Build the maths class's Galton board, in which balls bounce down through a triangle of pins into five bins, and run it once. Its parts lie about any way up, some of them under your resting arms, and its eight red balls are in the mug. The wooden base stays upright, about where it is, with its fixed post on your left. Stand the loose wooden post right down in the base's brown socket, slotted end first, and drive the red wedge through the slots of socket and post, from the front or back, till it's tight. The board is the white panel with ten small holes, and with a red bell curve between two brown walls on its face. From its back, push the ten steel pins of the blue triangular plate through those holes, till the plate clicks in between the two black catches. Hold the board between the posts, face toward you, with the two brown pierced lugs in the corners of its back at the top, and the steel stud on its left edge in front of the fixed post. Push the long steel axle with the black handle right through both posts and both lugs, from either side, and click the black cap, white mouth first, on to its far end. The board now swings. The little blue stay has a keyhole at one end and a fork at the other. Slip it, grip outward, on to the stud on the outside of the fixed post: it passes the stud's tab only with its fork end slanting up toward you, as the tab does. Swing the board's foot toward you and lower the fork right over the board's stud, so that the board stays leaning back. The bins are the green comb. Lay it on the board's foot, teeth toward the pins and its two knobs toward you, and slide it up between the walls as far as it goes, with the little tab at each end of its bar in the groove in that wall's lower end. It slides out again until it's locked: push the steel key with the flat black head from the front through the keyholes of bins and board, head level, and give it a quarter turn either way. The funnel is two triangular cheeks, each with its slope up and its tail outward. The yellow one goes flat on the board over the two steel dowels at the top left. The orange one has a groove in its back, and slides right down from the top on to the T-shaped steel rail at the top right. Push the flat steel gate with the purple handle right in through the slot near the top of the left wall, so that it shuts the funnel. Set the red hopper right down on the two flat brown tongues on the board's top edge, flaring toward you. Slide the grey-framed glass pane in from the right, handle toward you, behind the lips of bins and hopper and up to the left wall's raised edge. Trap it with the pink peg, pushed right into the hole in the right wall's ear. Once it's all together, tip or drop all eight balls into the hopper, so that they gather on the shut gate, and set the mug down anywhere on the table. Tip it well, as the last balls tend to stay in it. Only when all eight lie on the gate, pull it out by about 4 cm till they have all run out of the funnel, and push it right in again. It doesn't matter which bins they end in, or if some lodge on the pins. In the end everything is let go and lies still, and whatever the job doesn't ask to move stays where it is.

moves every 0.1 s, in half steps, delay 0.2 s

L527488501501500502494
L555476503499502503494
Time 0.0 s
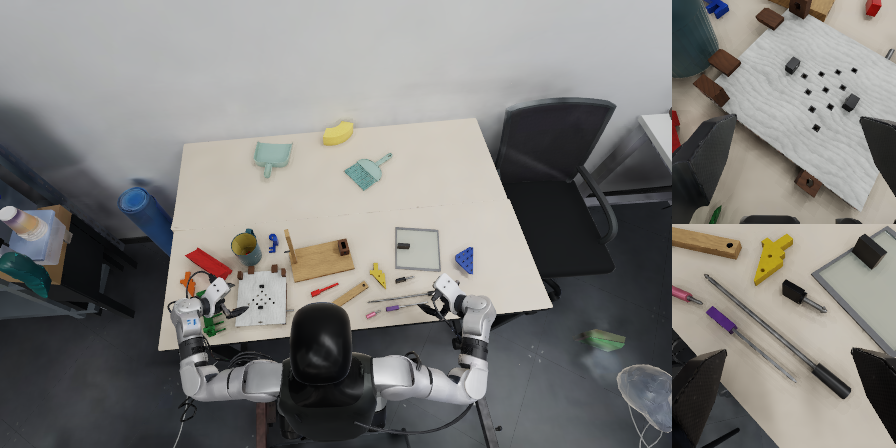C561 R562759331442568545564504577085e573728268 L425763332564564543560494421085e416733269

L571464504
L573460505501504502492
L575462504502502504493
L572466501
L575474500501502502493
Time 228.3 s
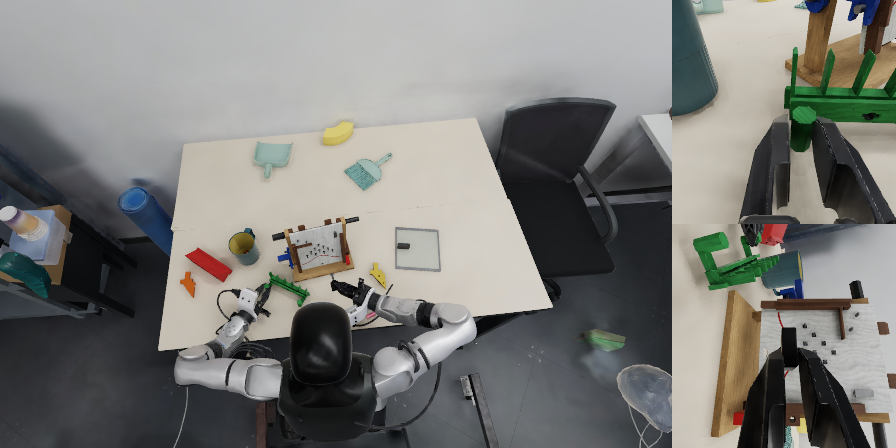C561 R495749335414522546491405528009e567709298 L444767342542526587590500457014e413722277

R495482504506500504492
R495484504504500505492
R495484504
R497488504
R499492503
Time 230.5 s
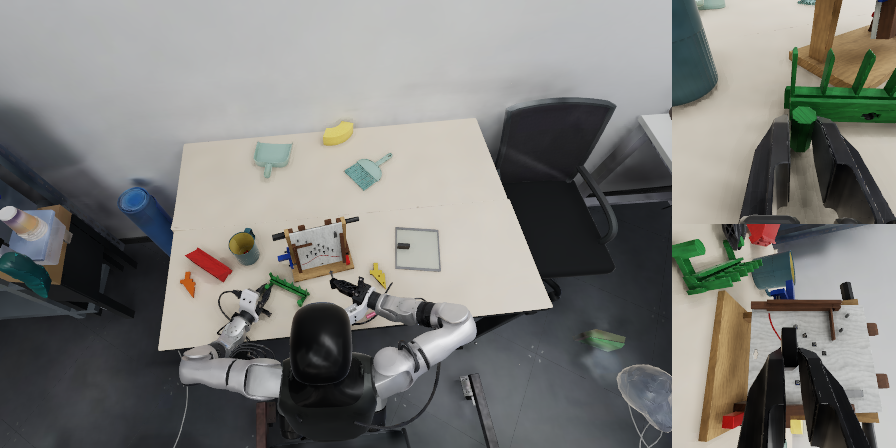C561 R495747336414519547493404526009e567709298 L444771343541525588590501457015e414726277

L502508495
L503508496
L501508497
L501504497
L501502497495514504500
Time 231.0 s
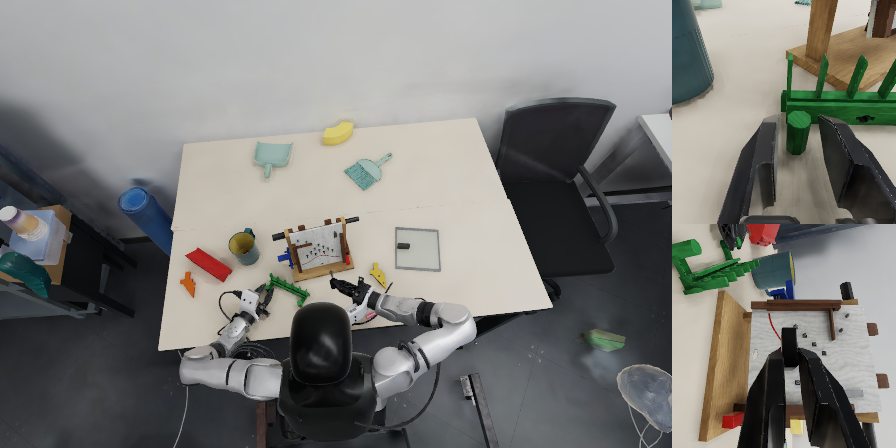C561 R495747336414519547493404526009e567709298 L444771342542525587590500456026e414726277

L503502496493530508500
L497500499492538511500
L494500501493540512500
L493500499491540513500
L494498501491538513500
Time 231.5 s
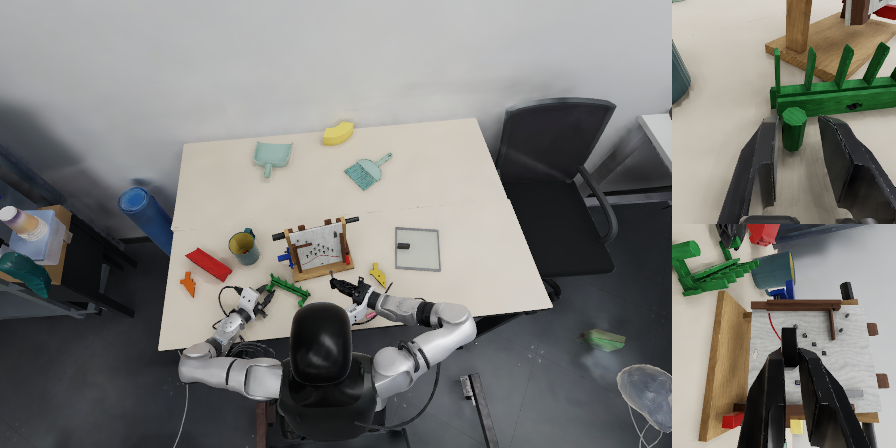C561 R495747336414519547493404526009e567709298 L446772341559532574578502438026e414725279

L492496502493538512500
L490496502493538512500
L492496502492538511500
L492496502492538511500
L492498502493538512500
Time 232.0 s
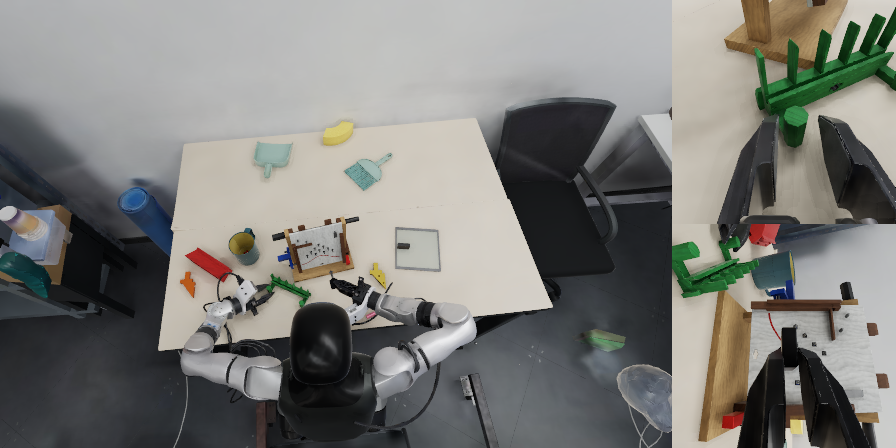C561 R495747336414519547493404526009e567709298 L446772340576542549554502416026e416724284

L492498502493540514500
L490496502495524509500
L489496505498508505500
L491494504501500502474
L497492508503500501474
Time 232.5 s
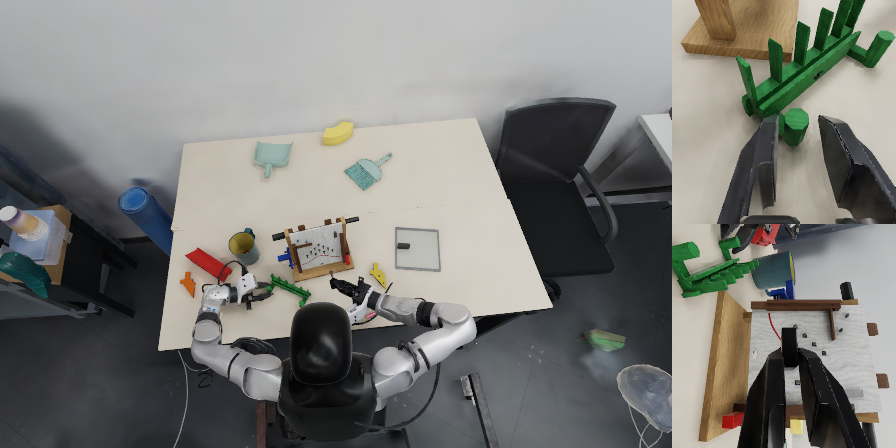C561 R495747336414519547493404526009e567709298 L446772339582550528532499405026e419727290

L497492508504500500486
L498492510504498500486
L500492509504498500486
L501492506
L499494503
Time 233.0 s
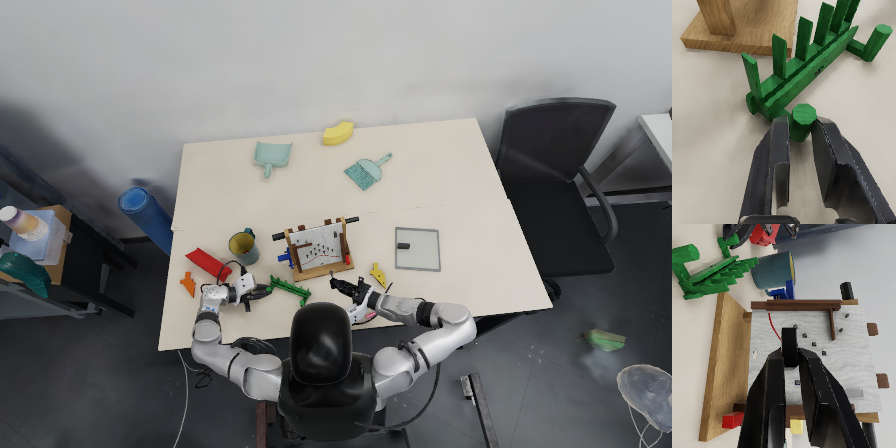C561 R495747336414519547493404526009e567709298 L445772340582550528533500405014e419727290

hold
hold
hold
hold
L500500500500500500514
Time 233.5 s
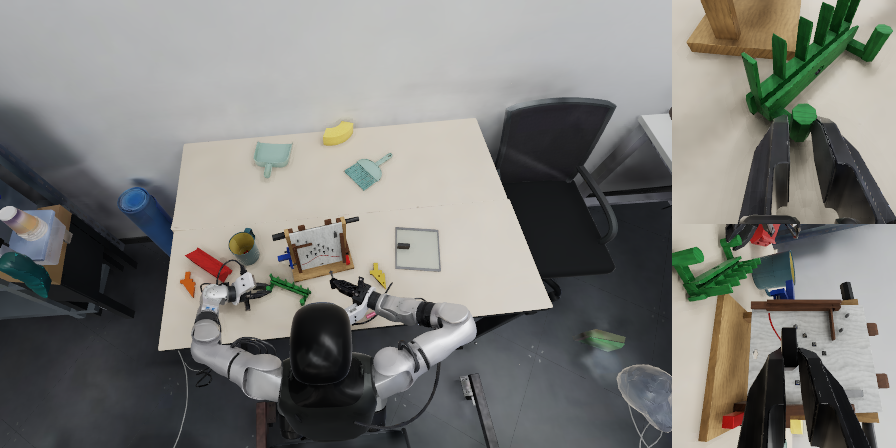C561 R495747336414519547493404526009e567709298 L445772340582550529533500406014e419726290

L500500500500500500505
hold
hold
hold
hold
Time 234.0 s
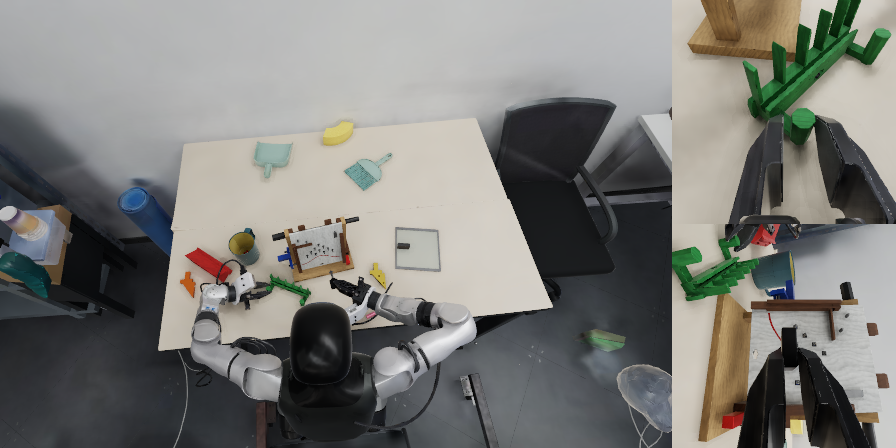C561 R495747336414519547493404526009e567709298 L445771340582550529533501405019e418726290

hold
L500500500500496500500
L500500500500490500500
L502502499497488499500
L505506496496488500500
L505506496497492499500
L502506495
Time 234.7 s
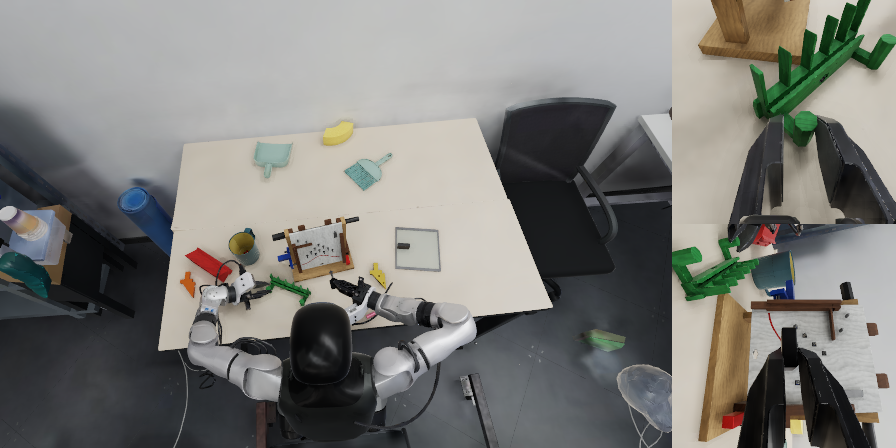C561 R495747336414519547493404526009e567709298 L445771341580549534539502408019e417724288

L500506496
L500506496
L500506496498500501481
L501504497498500501481
L501502497498500501487
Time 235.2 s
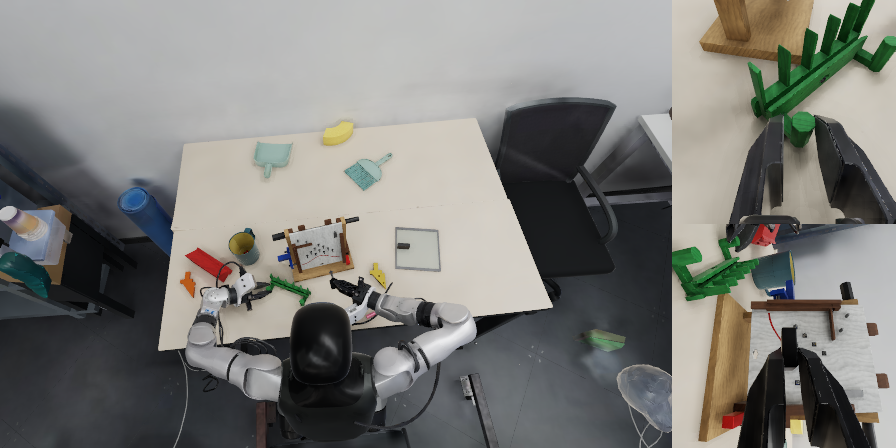C561 R495747336414519547493404526009e567709298 L445771340579549536540501409014e417724287

L499502498498500501487
L499502498498500501487
hold
hold
hold
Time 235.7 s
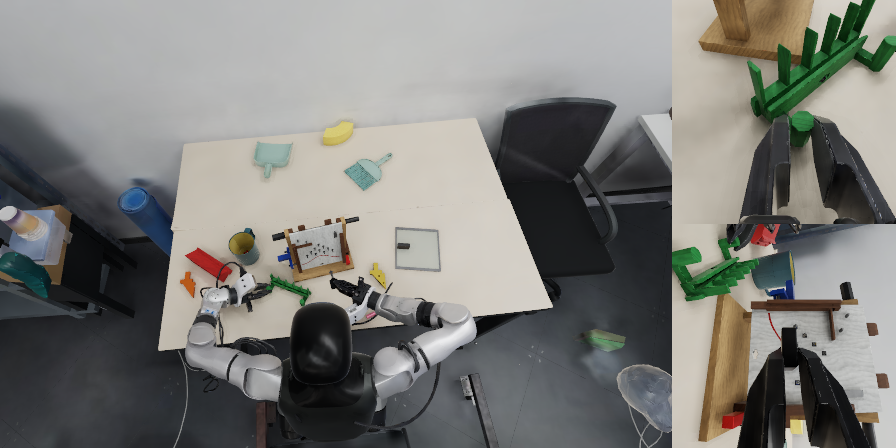C561 R495747336414519547493404526009e567709298 L446771340579549536540501409014e416723287

hold
L505478497498496501490
L513454494497494499490
L542452487494482496490
L573460485490472494490
L587472478484466494490
L592474479484464494490
L585480484484462494490
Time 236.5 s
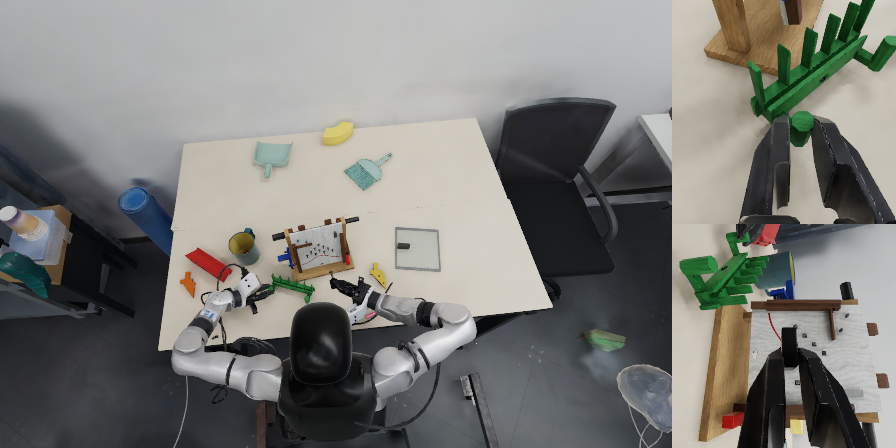C561 R495747336414519547493404526009e567709298 L452764337571554545555496417014e413713282

L582484490484464494490
L556486498489476496490
L548488504492480497490
L546490509492480497490
L551488509493480494490
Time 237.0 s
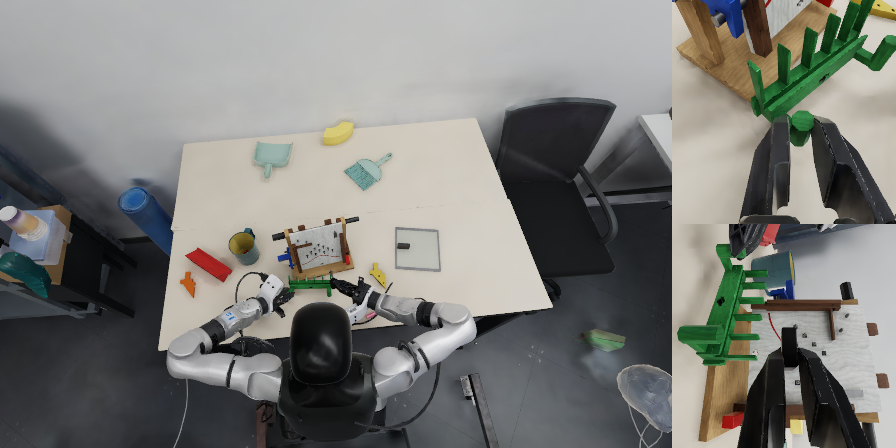C561 R495747336414519547493404526009e567709298 L465763336558560555574489434014e413709281

L534490506496488495490
L529490506497490495490
L527488509498490496490
L532488507497490495490
L528488507498492496490
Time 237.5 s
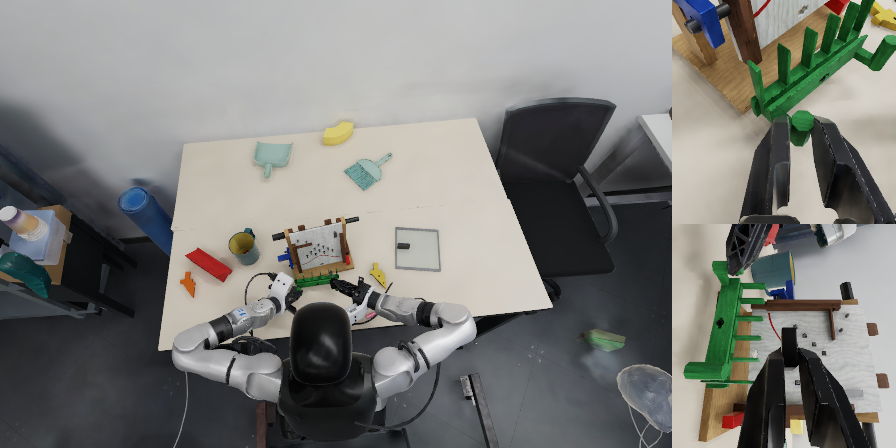C561 R495747336414519547493404526009e567709298 L471762337551563559582485444014e414712285

L528488507498492496490
L526488508500492496490
L528488507499492494490
L520488506500496496490
L516486506
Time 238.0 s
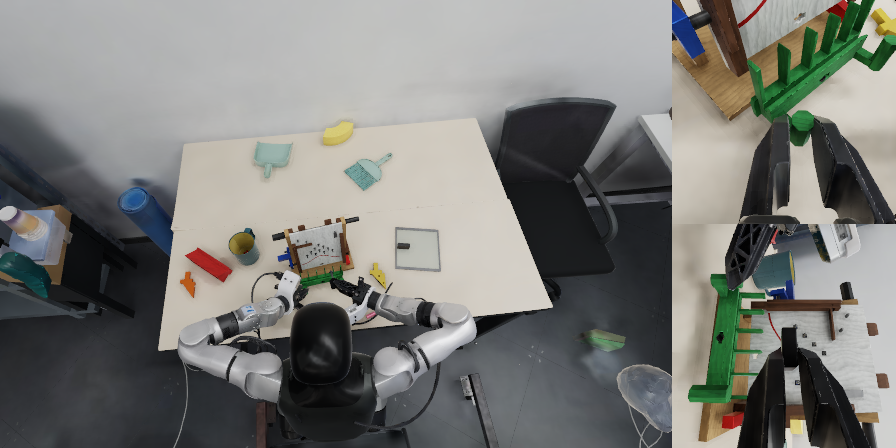C561 R495747336414519547493404526009e567709298 L475763338546565560586484451014e416714289

L512488503
L512488503504502494490
L512486503504502494490
L512486503504502494490
L510490502
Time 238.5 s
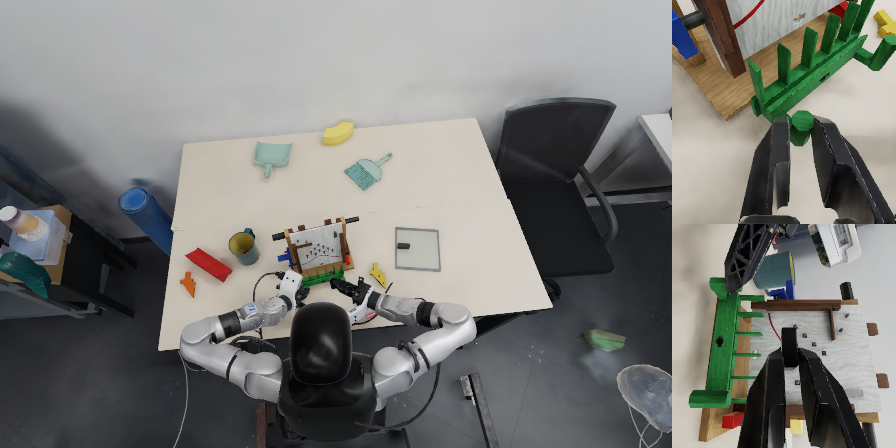C561 R495747336414519547493404526009e567709298 L476762338546565560586484452014e416715290

L507492501
L504496500
hold
hold
hold
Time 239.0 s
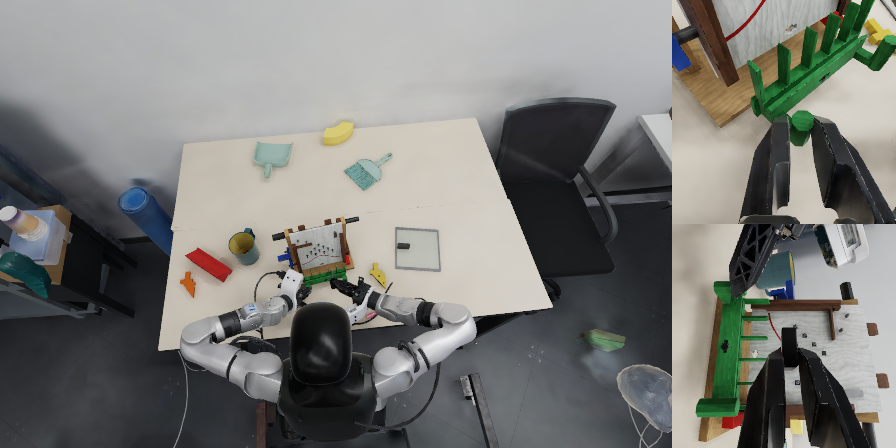C561 R495747336414519547493404526009e567709298 L477761339548563561585483451014e416715290

hold
L497504508501504497490
L497506517500510496490
L491508524501508497490
L491508522502506499490
L493506517
L493506514
L494504510
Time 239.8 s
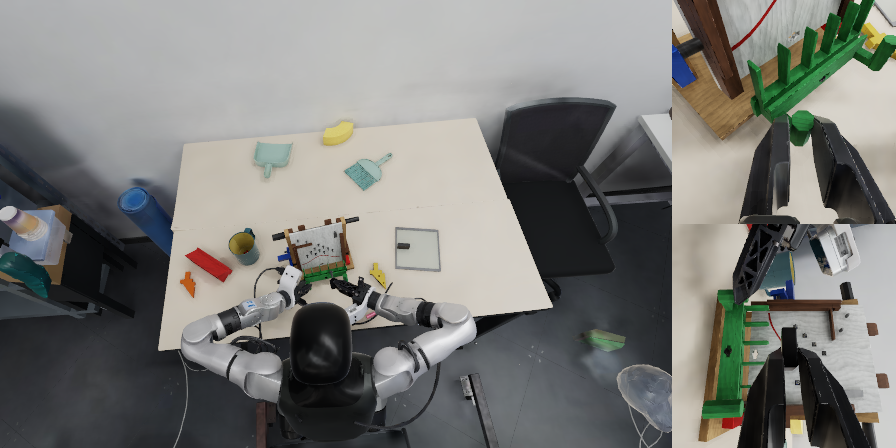C561 R495747336414519547493404526009e567709298 L476762342553561558582479447014e416715290

L494502507
L495502503
L492502502
L489502501
L487502502
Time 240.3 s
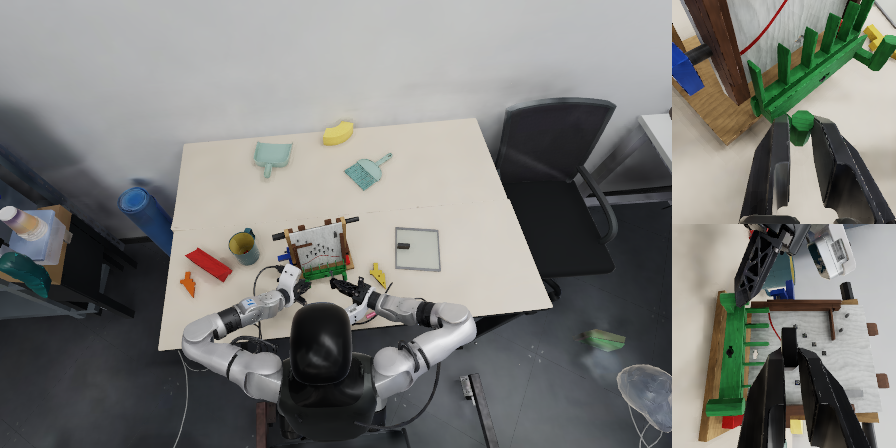C561 R495747336414519547493404526009e567709298 L476762343554561558582479446014e417716291

L487502502
L492502502
L491504504
L493504508500496504490
L494506510500494504490
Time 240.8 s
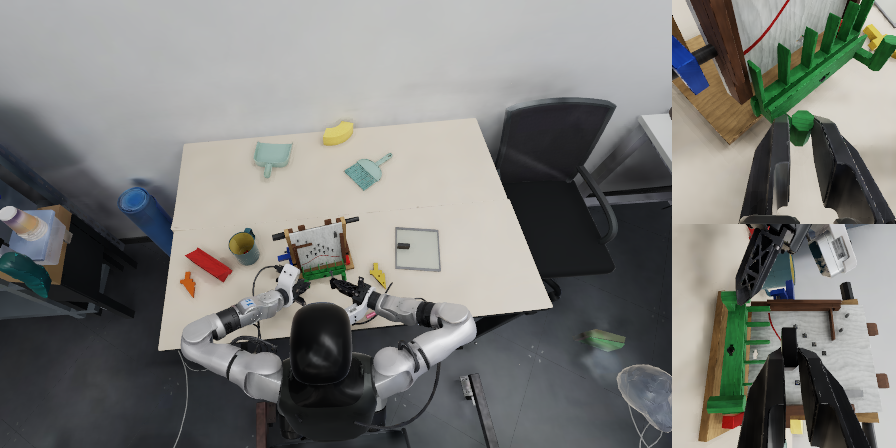C561 R495747336414519547493404526009e567709298 L476762343554561558582480446014e417715290

L498506510500492504490
L500504509499490503490
L500502509497488504490
L501500506499492503490
L500498504
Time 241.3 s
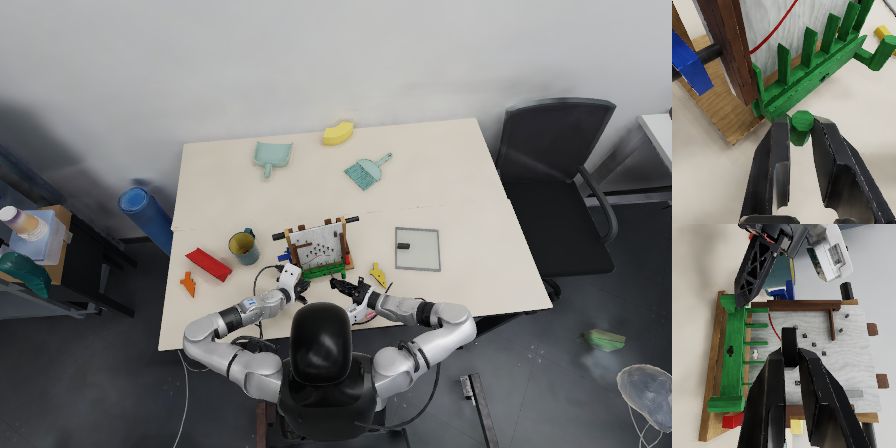C561 R495747336414519547493404526009e567709298 L475763344549563561585481451014e417716292

hold
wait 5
L499502503503500501490
L499504503504502500490
L499504503
hold
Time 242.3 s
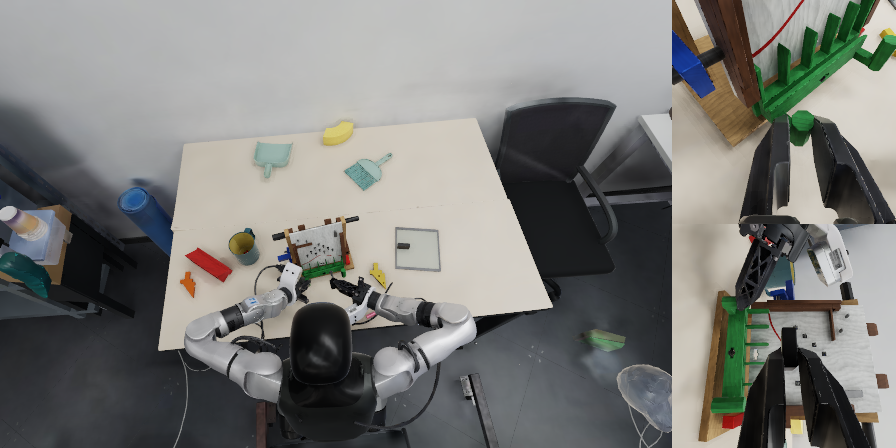C561 R495747336414519547493404526009e567709298 L476763345548563562586482452014e418717292

L498496501
L497490504
L497488504
L497486504
L498486505
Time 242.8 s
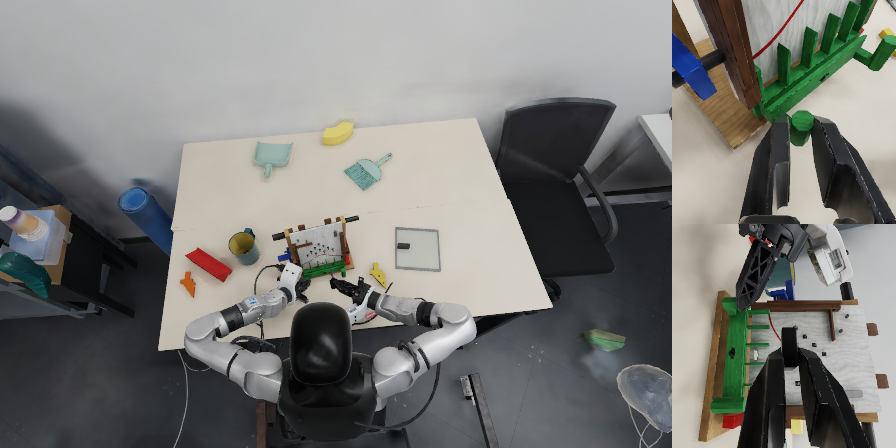C561 R495747336414519547493404526009e567709298 L476763345548562562585483451014e417717292

L497486504
L497490504
L497492504
L499494503
L499494503
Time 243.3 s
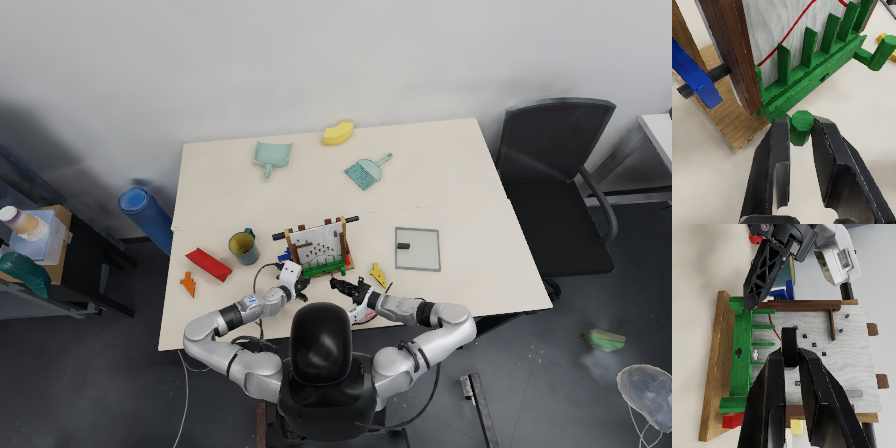C561 R495747336414519547493404526009e567709298 L475761345548562562585483451014e417715292

L499496503
L499496503
L499496503
L499496503
L499496503
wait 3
L499494503
L500490504
L500486504
L500486504498500501490
L500486504
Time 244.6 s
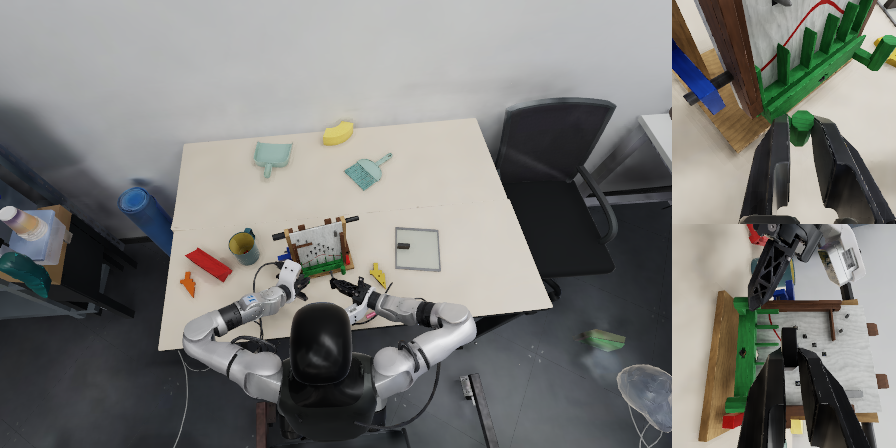C561 R495747336414519547493404526009e567709298 L475759346548562562585482451014e417715292

L499490503
L497492504
L497492504
L498496501
hold
